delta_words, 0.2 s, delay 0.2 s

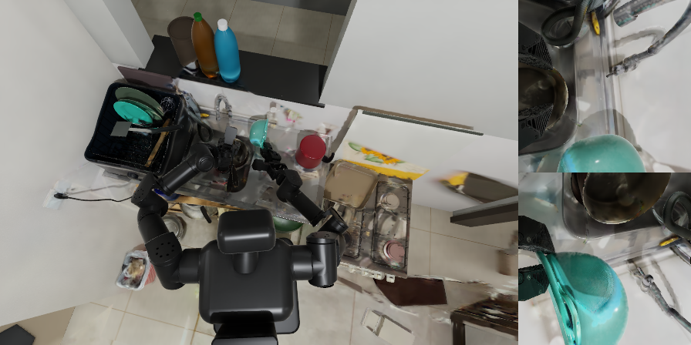R 14 1257 575, -33 46 83, 37 -74 56, 12. L -153 1162 554, 0 73 69, 96 19 -20, 44. Camera 1450, -1 95 32, 100 1 0

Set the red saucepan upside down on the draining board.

R right 2 up 7 near 12 tipnear 6 tipleft 16 close 12 L left 28 down 43 near 1 tipaway 1 ccw 6 tipright 3 open 1
